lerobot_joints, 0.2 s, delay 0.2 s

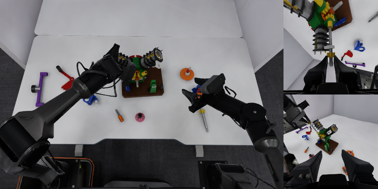R joints -1 63 -34 72 38 -95, 291 -184 236, 65 58 -49, 67 -74 0, 60. L joints -38 99 -84 33 63 60, 376 127 232, 55 18 -81, -79 41 -45, 18. Camera -1 3 849, 39 -1 -92, 1 -100 2
{"right_j1.pos": -1.0, "right_j2.pos": 63.4, "right_j3.pos": -33.9, "right_j4.pos": 72.0, "right_j5.pos": 38.2, "right_j6.pos": -94.6, "right_grip.pos": 60, "left_j1.pos": -38.0, "left_j2.pos": 99.4, "left_j3.pos": -83.9, "left_j4.pos": 33.2, "left_j5.pos": 63.4, "left_j6.pos": 60.1, "left_grip.pos": 18}

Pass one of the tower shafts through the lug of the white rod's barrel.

{"right_j1.pos": -1.0, "right_j2.pos": 63.4, "right_j3.pos": -33.9, "right_j4.pos": 72.0, "right_j5.pos": 38.2, "right_j6.pos": -94.6, "right_grip.pos": 60, "left_j1.pos": -37.9, "left_j2.pos": 99.0, "left_j3.pos": -84.2, "left_j4.pos": 33.3, "left_j5.pos": 63.8, "left_j6.pos": 60.1, "left_grip.pos": 17}
